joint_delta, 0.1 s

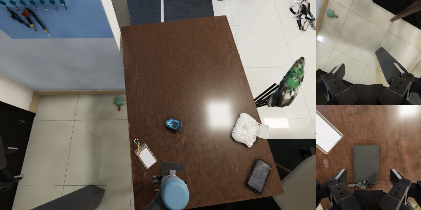R joints -197 -84 131 -137 -90 -31, 433 -241 68, 0 0 -100, 24 -97 0, 80. L joints -203 -116 117 -90 -91 18, 328 254 307, -2 -1 -100, -66 -75 2, 85. Camera 508 -160 846, 29 11 -95, 35 -94 0

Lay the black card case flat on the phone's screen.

R506500505495500505499
